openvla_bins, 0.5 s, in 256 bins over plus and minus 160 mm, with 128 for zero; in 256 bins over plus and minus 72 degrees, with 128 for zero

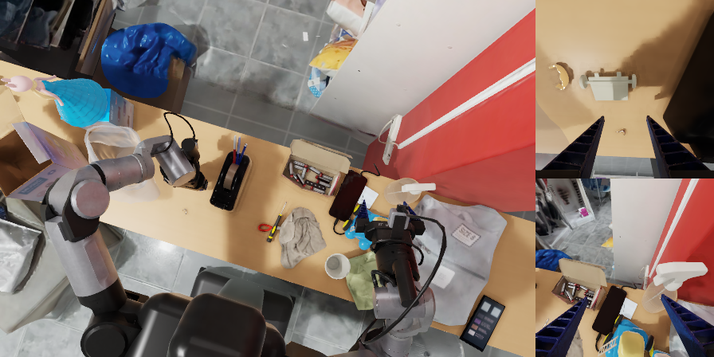R 307 66 1079, 4 -75 66, 100 4 -2, 103. L -246 25 1304, -1 22 98, 98 20 -4, 63. Camera 1338, -2 -11 -99

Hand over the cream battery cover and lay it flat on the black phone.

128 128 128 128 128 128 255 122 103 132 128 128 128 217
